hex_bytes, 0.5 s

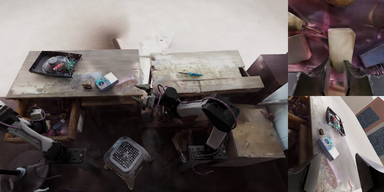R -39 696 463, -98 -12 17, 20 -75 63, 65. L -660 1021 372, -12 82 56, 98 1 19, 22. Camera 908, 1 85 53, 100 -1 0

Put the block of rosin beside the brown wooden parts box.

80080080080080080040CAB580A3FD7FA7F87FDFFF
